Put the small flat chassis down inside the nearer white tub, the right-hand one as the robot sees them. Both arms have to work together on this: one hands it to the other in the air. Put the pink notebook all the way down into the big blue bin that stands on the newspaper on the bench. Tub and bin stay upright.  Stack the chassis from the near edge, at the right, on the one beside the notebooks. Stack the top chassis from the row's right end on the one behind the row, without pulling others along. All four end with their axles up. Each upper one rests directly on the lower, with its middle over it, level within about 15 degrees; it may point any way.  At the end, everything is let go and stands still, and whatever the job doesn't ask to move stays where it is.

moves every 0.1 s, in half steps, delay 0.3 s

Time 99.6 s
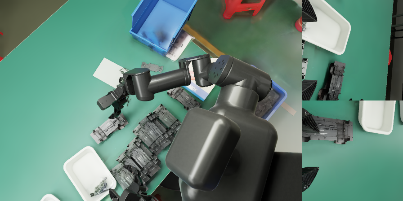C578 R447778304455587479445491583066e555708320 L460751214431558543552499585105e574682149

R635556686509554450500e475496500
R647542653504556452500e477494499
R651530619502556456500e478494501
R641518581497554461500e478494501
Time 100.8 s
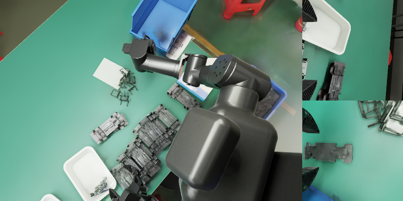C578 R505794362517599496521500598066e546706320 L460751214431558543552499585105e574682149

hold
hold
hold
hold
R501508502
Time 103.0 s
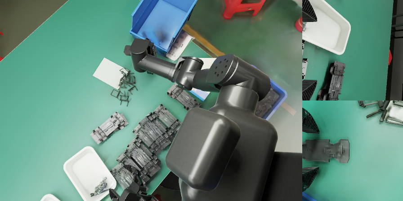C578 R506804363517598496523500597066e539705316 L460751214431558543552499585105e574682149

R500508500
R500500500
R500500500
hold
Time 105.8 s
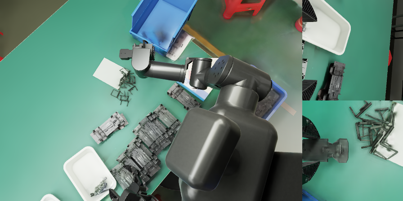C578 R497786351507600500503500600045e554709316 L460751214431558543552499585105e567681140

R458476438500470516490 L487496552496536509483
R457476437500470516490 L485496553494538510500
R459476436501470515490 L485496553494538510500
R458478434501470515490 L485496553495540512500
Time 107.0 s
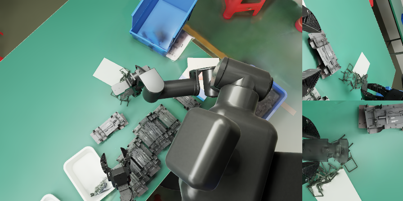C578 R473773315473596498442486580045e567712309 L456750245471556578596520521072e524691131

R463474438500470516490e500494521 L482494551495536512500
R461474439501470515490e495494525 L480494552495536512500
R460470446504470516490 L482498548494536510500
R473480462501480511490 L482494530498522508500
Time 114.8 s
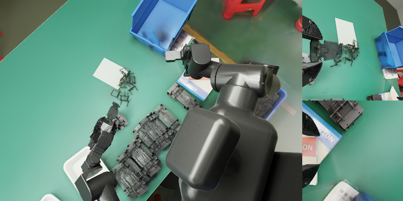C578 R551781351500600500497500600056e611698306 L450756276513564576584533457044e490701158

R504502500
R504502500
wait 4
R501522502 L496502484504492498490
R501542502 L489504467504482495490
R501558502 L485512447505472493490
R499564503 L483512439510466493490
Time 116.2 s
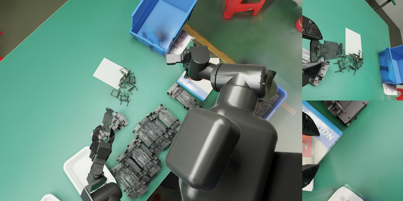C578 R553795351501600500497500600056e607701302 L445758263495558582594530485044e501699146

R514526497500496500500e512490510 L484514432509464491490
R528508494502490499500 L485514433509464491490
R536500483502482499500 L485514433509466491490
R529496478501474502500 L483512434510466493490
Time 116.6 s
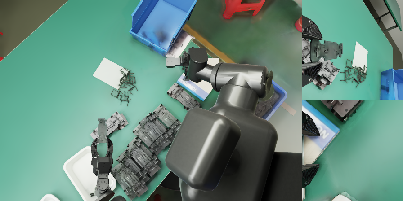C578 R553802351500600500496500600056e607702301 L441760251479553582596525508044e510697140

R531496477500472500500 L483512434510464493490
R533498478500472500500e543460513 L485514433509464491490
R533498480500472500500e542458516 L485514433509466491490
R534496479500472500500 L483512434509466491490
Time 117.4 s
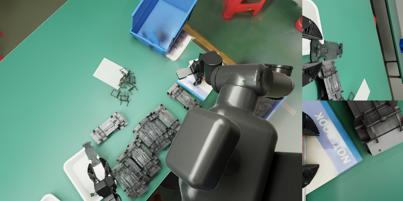C578 R567803343500600500462500592056e621689303 L433764224446548569582510557044e529695135

R538498491500472500500 L481524438507470492490
R541498492500472500500 L478534441506478494490
R545498494501474497500 L478542455504486498490
R545500494501476497500 L478544467502494499490
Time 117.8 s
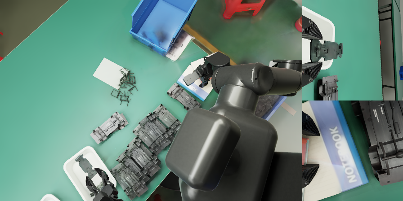C578 R573803340499600500444500583056e627681305 L429767212433547558566502575044e536696138

R525480496499486498500 L488526486
R512458496 L495510496
R506448506508502507500
R516450512516502512500
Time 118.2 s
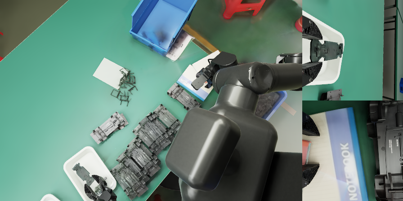C578 R582800338501600499432501574056e632673307 L425775204430547554562500579044e536699141

R542470519522506516500
R552486529526506520500
R566496531528508519500
R574498533530510518500
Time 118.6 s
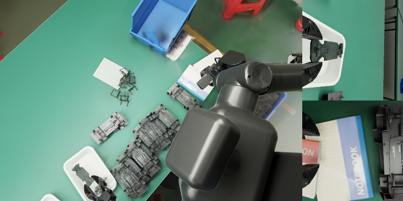C578 R584793342492599510434487574056e636666302 L425775204430547555562500579044e536699141

R571498530528510519500
R571500530528510519500
R570500533528508519500e501494493
R569500531528508519500e499504503
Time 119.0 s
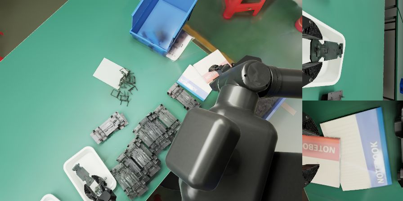C578 R596792349478592532442462572056e638661293 L425775205431547555562500579044e536699141

R568504530526506518500
R564510527523504517500
R539510518514502509500
R528516515506496503500
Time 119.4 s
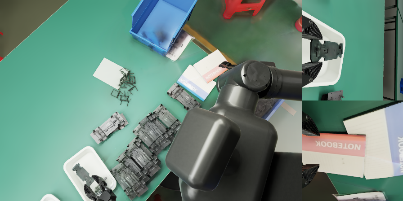C578 R608791356467579551454439564056e638661291 L425775205431547555562500579044e536699141

R519514519507492505500e489522544
R529518521506492503500e488526545
R519516510504492503500
R514514509501492502500
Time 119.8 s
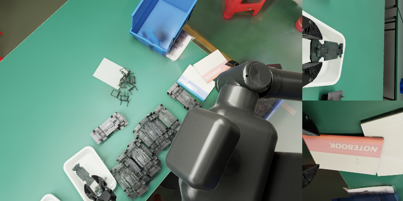C578 R616793360462572558457431558056e637666294 L425775205431547555562500579044e536699141

R509512509500492500500
R508512511500494500500
R506512508501494502500
R505510509501494502500
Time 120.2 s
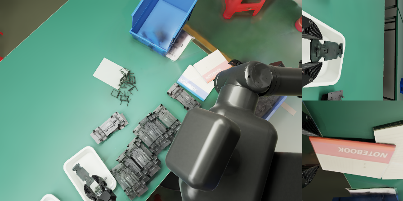C578 R621795362458571556454430555056e634670300 L425775205431547555562500579044e536699141

R505510509500494500500
R504510507500494500500
R500506504
R497504504
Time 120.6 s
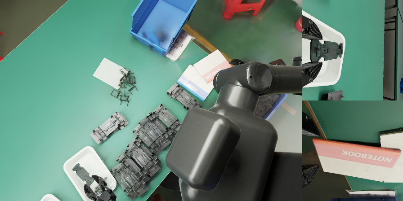C578 R623797363456571555453429553056e632673303 L425775205431547555562500579044e536699141

R495500503
R494500501
R494500501
R494500501
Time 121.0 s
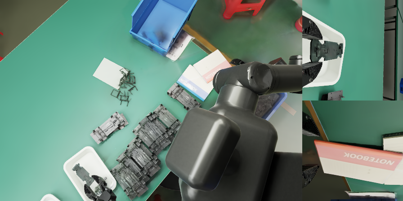C578 R623798364455571554452430552056e631674305 L425775205431547555562500579044e536699141

R496500500
R496500500
R496500502
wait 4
R495508503493500495500
R492514506484502488500
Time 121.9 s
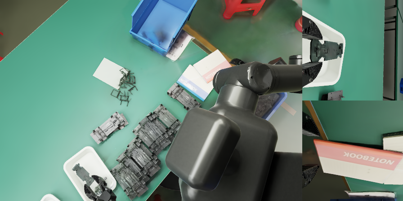C578 R623798364455571554452429552056e632674305 L425775205431547555562500579044e536699141

R488516516477504483500
R486518516471504479500
R482516521474502482500
R479514525478500484500
R482508530487494489500
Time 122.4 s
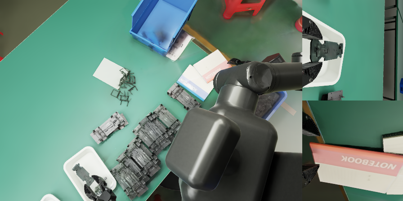C578 R621803366467585540445448566056e632671309 L425775205431547555562500579044e536699141

R478500539496488497500
R484500538499486498500
R491500539499488498500
R501492515510494506500
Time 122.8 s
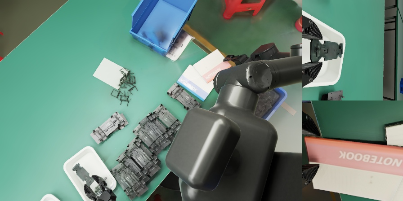C578 R616804370471590532440457567056e631670315 L425775205431547555562500579044e536699141

R514482492520500516500
R527484465524504519500
R527484465526504520500
R522488468523504517500
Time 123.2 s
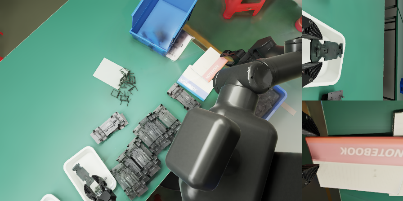C578 R614802374463585537439448560056e629672317 L425775205431547555562500579044e536699141

R520492474519504515500
R513496486509502509500
R511502492
R505500502
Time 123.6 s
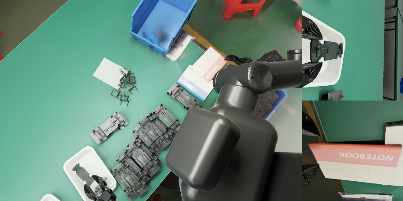C578 R617799368452571552449429549056e630675310 L425775205431547555562500579044e536699141

R505500502
R505500502
R505500502
R505500502
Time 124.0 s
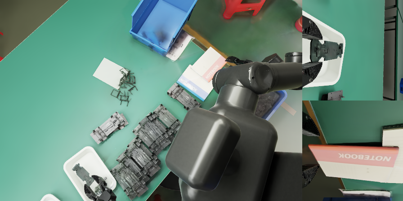C578 R617799368452571552449429550056e630676309 L425775205431547555562500579044e536699141

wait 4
R486508512 L497514504
R474516523500496500500 L494530506
R466528529 L494544506
R469538530 L495548503
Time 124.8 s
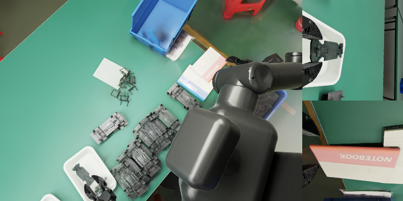C578 R616800369452571552449430550056e628678310 L425777205430547555562500579044e535700143

R468540526 L498550501
R471538527 L500552500
R486516512500500500478 L500548500
R499494498500500500478 L500544500
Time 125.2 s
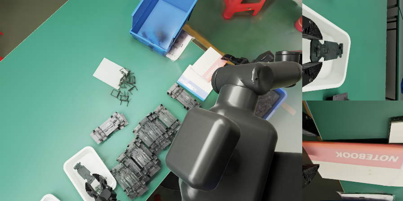C578 R611806375451571551449430549056e623683313 L424785206430546555562500579044e532704147

R507478492503500501475 L498528501
R505474488503498501482 L500516500
R502464490506498506475 L497504499500500500521
R498454492507498510479 L500502500500500500521
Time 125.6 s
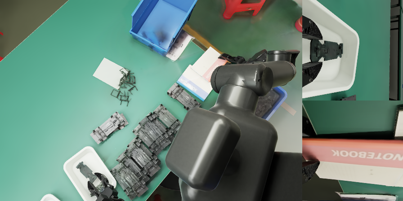C578 R610805377451570552449428548040e621685315 L424793206431547555562500579044e529707152

R490446498509500513476 L500500500500500500518
R482440505513500516481 L502502499500500500507
R484444500508506516481 L502488499
R490454490502514517487 L500476500
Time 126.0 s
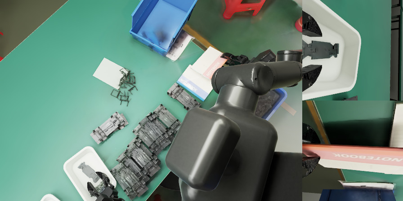C578 R609794378446561557455421542017e627679311 L424793206430547555562500579063e529707152

R494448480500522521493 L498446496
R490434485501528527493 L498428496
R487426489502528529493 L509408491498500501527
R487426489501528527493 L518400483498500501527
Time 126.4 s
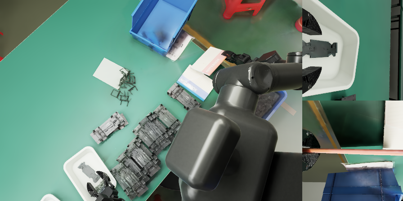C578 R607784377445552566472415544007e632673304 L424787206431547555562499579063e532704147

R486426487501528527493 L528400476501502502521
R487424489502528529493 L533406473501502502508
R485424492502528529493 L532426474
R479426495501528527493e513456464 L525440480
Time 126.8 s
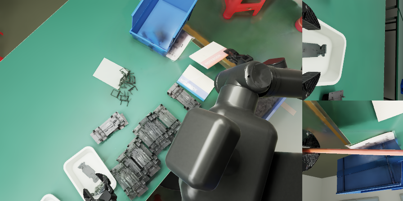C578 R605771375450543575495412547007e636667294 L427770203431547555562499579089e538696139

R471428504501530524493e513456477 L512470489
R460434505501528522493 L504490495
R467458502500516516493
R465464512499514512493e506478511
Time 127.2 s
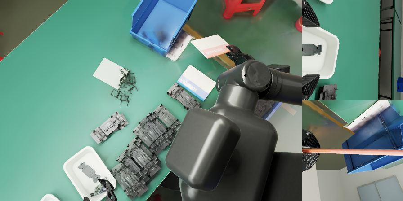C578 R603757376461534586521413544007e638660286 L432758200431546555562500578090e544689132

R460460528499520512493e507478521
R433460531498518513493
R434466533497518511493
R436468541498516508493e498514530
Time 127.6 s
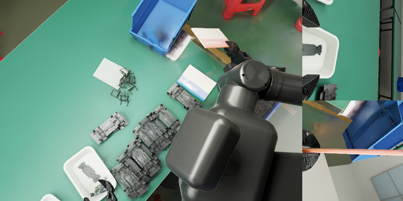C578 R597749379471531591536416540007e639657284 L432759200431547555562500578090e544688132

R433472545499516507493e497520545
R430474546498512505493
R429474545498514505493
R431472546498514505493
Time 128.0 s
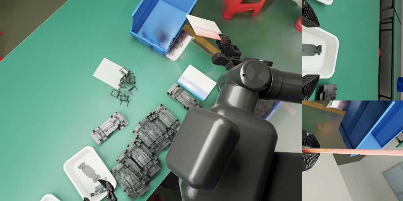C578 R587745387483533593545419537007e639659288 L432758200431547555562500578090e544688132

R428470547499514507493
R431470548499514507493
R429470549499514507493
R431468548501514506493
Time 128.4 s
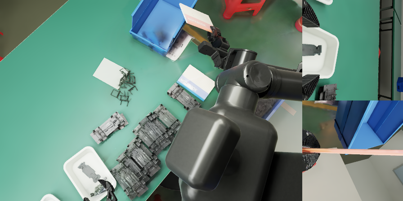C578 R575742397494537593551421534007e634671296 L432758200431547555562500578090e544688132

R431468550501514506493
R431470550499514507493
R433470549499514507493
R459478533502510504493
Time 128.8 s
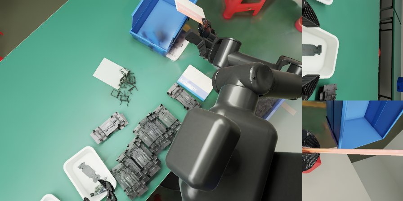C578 R565739404503539592555422531007e626683303 L432758199431547555562500578090e544688132

R468482529502508504493
R470490525498510501493
R467486527499508503493
R472488519500506504493
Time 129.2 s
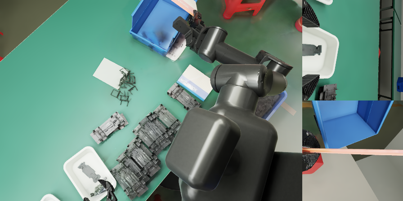C578 R555736412510540591560424526007e613695311 L432758200431547555562500578090e544688132

R481492515
R482494514500504500493
R486494512500506500493
R485494510
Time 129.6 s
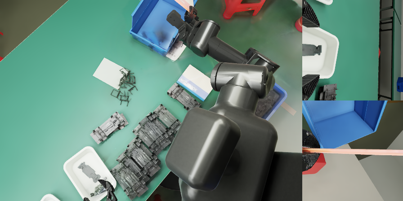C578 R551734415512540591562426525007e606699314 L432758199431547555562500578090e544688132

R487496509498504501493
R489498508
R488492511501504502493
R492494506
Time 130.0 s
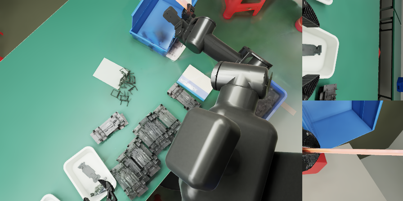C578 R548733418515541590563426523007e600701317 L432758199431547555562500578090e544688132

R496498502e501496511
Re506494508
R503498501
hold
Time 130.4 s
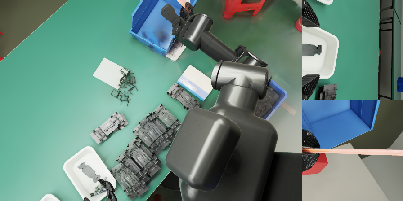C578 R546733418516542589564427523007e598702318 L432758199431547555562500578090e544688132

hold
hold
hold
hold
